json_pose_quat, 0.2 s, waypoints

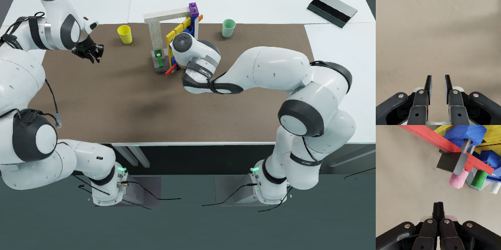R 456 -6 155, 39 -6 -92, 88 -26 39, 2. L 451 424 235, 9 1 -100, 8 -100 0, 22. Camera -226 3 1034, 40 0 -92, -1 -100 0
{"right": {"position": [0.456, -0.006, 0.155], "rotation": [0.144, 0.781, 0.592, 0.137], "gripper": 0.002}, "left": {"position": [0.451, 0.424, 0.235], "rotation": [0.003, -0.998, -0.039, -0.048], "gripper": 0.022}}

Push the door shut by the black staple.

{"right": {"position": [0.456, 0.001, 0.143], "rotation": [-0.016, 0.831, 0.533, 0.160], "gripper": 0.000}, "left": {"position": [0.451, 0.425, 0.235], "rotation": [0.001, -0.998, -0.034, -0.050]}}
